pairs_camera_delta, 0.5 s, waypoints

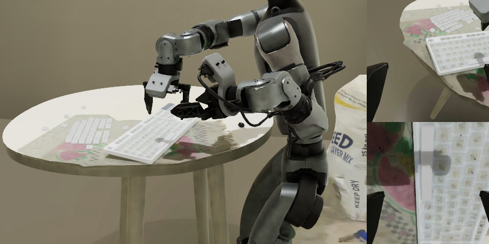R -45 -24 1192, -6 93 36, -94 -17 29, 81. L 11 -34 945, -76 7 64, 60 -30 74, 82. Camera 423, 0 -95 -30

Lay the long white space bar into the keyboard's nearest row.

done
